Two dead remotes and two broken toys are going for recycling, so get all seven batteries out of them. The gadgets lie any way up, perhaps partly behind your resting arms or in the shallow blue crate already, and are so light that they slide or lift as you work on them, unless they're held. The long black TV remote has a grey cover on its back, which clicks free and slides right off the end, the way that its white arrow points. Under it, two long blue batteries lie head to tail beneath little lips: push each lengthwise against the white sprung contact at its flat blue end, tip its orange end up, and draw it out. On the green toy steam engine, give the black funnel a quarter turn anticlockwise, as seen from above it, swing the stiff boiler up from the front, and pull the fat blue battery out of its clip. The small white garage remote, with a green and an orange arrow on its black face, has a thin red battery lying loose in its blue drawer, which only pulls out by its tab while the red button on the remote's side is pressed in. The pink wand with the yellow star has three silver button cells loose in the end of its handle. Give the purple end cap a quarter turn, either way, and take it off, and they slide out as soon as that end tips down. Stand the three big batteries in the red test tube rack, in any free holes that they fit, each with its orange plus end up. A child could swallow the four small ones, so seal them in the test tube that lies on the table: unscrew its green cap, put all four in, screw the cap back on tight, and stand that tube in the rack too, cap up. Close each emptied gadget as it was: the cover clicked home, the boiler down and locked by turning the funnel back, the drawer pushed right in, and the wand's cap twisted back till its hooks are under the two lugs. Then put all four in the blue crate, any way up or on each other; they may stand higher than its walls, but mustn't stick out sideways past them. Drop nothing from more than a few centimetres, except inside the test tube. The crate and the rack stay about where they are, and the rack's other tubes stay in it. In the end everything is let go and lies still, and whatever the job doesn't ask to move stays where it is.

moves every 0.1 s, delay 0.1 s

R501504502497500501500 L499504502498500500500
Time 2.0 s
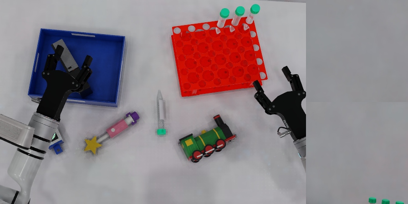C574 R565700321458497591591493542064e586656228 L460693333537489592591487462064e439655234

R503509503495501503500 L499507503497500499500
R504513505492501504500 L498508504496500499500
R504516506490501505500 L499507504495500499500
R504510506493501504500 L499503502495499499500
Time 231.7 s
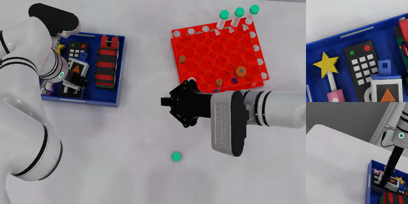C574 R506689304424560524499462592000e596597265 L455722325506599515593500463038e463612269

L499500501500500500512
L500500501500500500510
hold
hold
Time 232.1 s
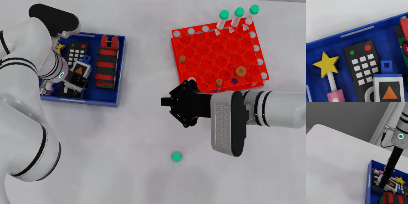C574 R506689304424560524499462592000e597598264 L455722326506599515593500463048e462612269

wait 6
R504504501499504503531 L500495500
R509507503498509504531 L500491500
R521518505494520508523 L501479501
R529525507492528513506 L502470500
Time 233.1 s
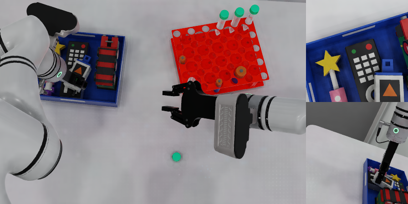C574 R509690306424555533513463592029e603607257 L454718325506599515593500463048e464608269

R542537506488533517500 L502461501
R545539504488534521500 L502457500
R540535506490532522500 L502472502
R532531507492530523500 L502490503
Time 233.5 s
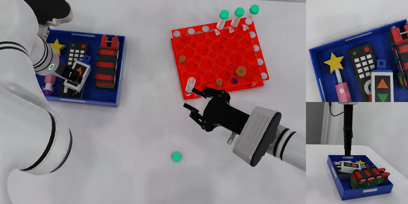C574 R525704309432542559559485579030e613631238 L454704325506599515593500463048e468599269

R517519507495521518500
R506512504497512512500
R499502503499505506500
R499502500
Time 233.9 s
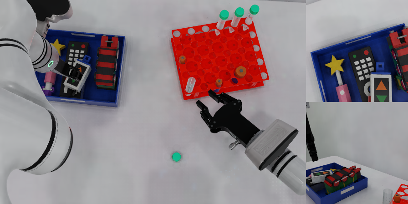C574 R530709311438533571576501565030e609642228 L454704325506599515593500463048e469598269

hold
hold
hold
R498501504
R496502506
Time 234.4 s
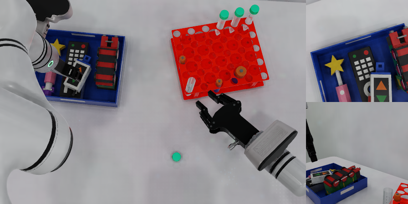C574 R530710311438533571576501565030e608643229 L454704325506599515593500463048e469598269

R491504512
R488506515499501500500
R489504512
R491503510
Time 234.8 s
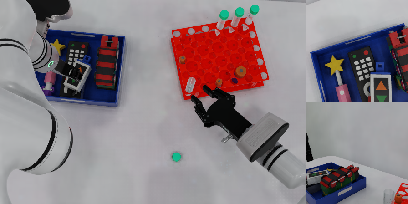C574 R526711316439534572577502564030e604645231 L454704325506599515593500463048e469598269

R493504510
R492503508
R492502506
R494502506
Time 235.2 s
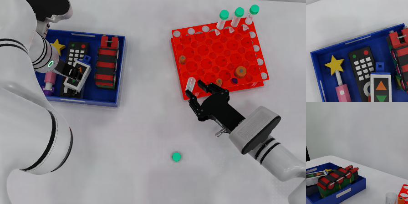C574 R524713319439534572577501564030e601646234 L454704325506599515593500463048e469598269

R495501504
R495501504
R495502505
R496502505
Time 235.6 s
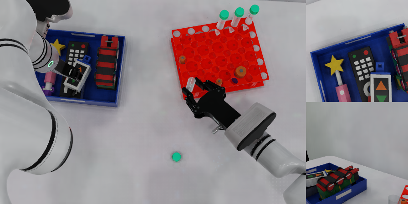C574 R522714321439534572577502564030e599646236 L454704325506599515593500463048e469598269

R497501502500500500470
R498500500500500500470
R499500500500500500482
R500499500500500500484
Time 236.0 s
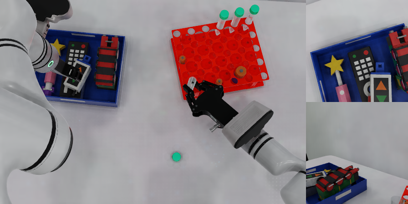C574 R522714321439534572577501564016e598647236 L454704325506599515593500463048e469598269

R500499500500500500484
R500500500500500500484
hold
hold
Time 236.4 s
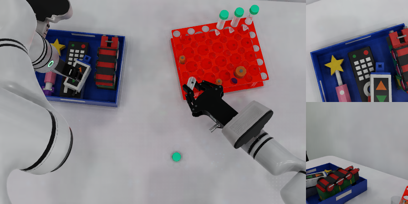C574 R522714321439534572577501564016e598647236 L454704325506599515593500463048e470597269

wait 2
R500497500 L520504486499515501486
R500495500 L540508472498531501486
R501488501 L553510467498536500490
R501484500 L549509468499536501500
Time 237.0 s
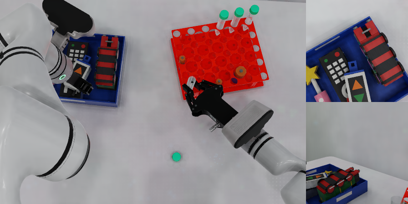C574 R521712321439534572576501564016e600646235 L466707315510599510574499433035e476596266

R502479501 L549508467500536500500
R502479500 L549508467500536499500
R502478500 L548508467500535499500
R502479499 L548508467500535499500
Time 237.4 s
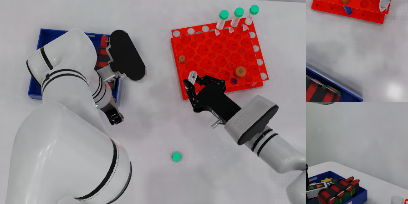C574 R521703321439534572576501564016e604645232 L486711301515599503530498405034e487595260

R502478500 L548509467501536498500
R501478500 L547510467502537497500
R502485499499499500490 L543511469502534496500e511501490
R502493498497497499490 L540512472502533496500e507503494
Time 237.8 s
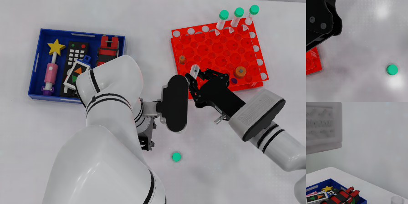C574 R521695321439534571576502565016e608643229 L506715287520598495478500402034e494596255

R505497499497496498490 L527509483502524498500
R505495500498496499490 L517507490502516498500
R508497500499497498490 L507504496501508499500
R509497500499497498490 L502501499
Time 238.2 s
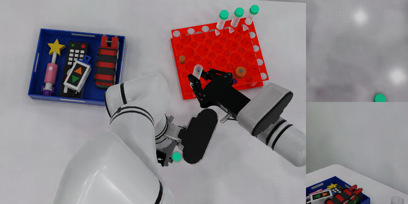C574 R524694321436538567573503568016e612636234 L514718282522597492454503411034e495597254

R508498498498496498490 Le494495506
R509497500499496498490 Le493494507
R509497501500497498490 L498499503
R509498500499496498490 L499500502
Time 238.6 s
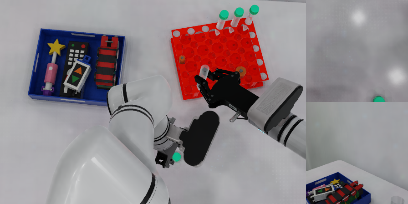C574 R527694320434541563570505571016e614627241 L513718283522597492454503411034e494596255

R508498499498496498490e501477516
R508496501500496497490
R505496501
R503498501500498499490 Le493495506
